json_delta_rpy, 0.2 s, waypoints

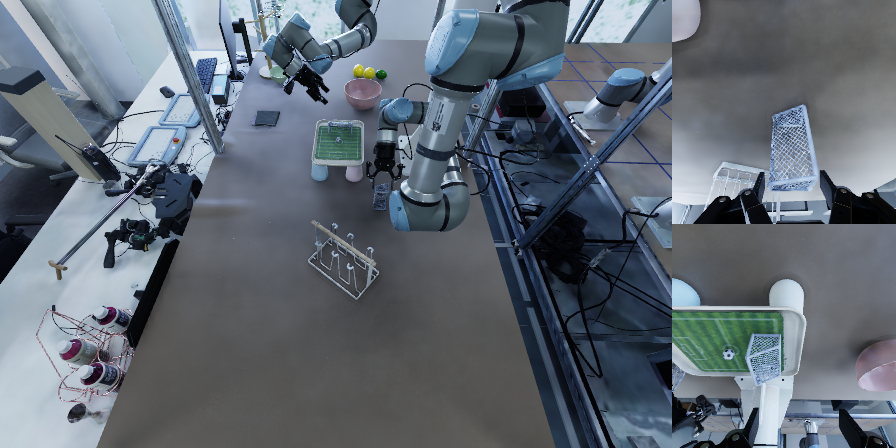R 465 -118 225, -70 1 -71, -2 -100 0, 88. L 232 301 104, 4 71 -71, -100 7 1, 69. Camera 376 1125 1004, 3 -58 -81, -100 -4 -1

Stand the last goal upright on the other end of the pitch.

{"right": {"position": {"x": 0.0, "y": -0.1, "z": -0.1}, "rotation": {"roll": 0.0, "pitch": 0.1, "yaw": 0.0}}, "left": {"position": {"x": 1.3, "y": 3.0, "z": -3.1}, "rotation": {"roll": 0.0, "pitch": 0.0, "yaw": 0.3}, "grip": 0.32}}
